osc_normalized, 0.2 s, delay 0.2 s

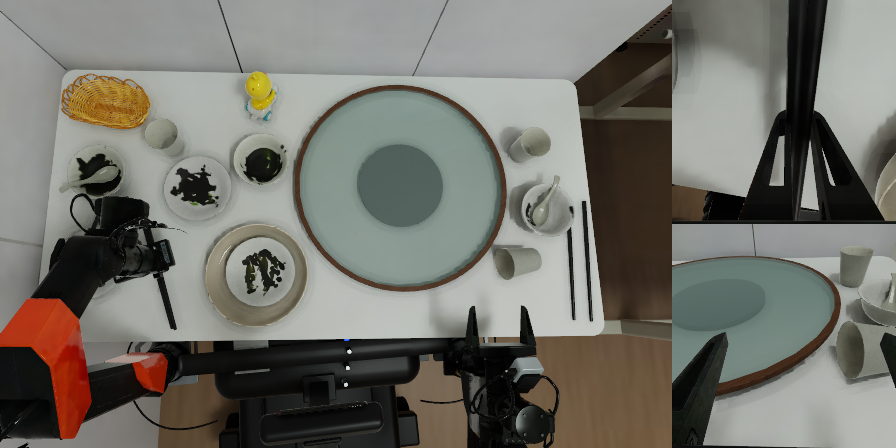R 113 -330 115, 100 0 2, 0 -100 -3, 90. L 209 325 42, 3 1 -100, 32 -95 0, 12. Camera 150 7 853, 17 -5 -98, -1 -100 5

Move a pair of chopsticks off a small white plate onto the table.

[0.000, 0.000, 0.000, 0.000, 0.000, 0.000, -1.00, -0.007, 0.004, -0.035, 0.000, 0.006, -0.027, 1.00]
